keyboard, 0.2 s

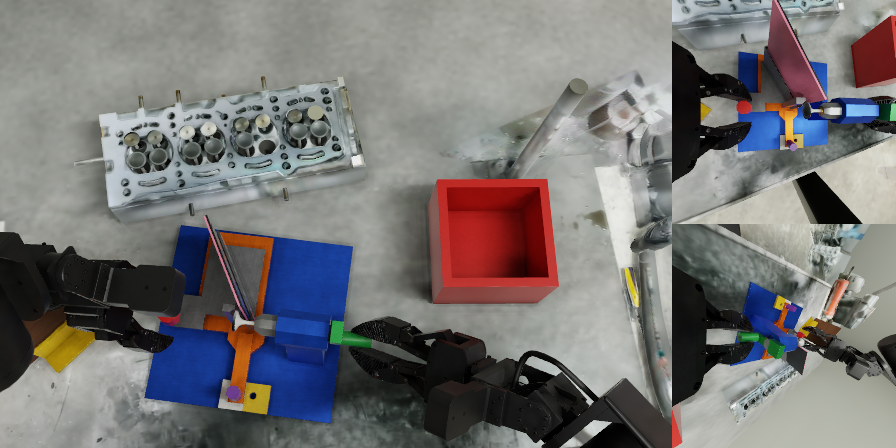R 34 899 145, -79 49 37, 12 -47 87, 19. L -226 920 176, 32 95 -3, -12 1 -99, 39. Camera 993, 0 95 32, 100 0 0

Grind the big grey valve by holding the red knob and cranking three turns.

R> x19 L> a1 r1 s12 x1
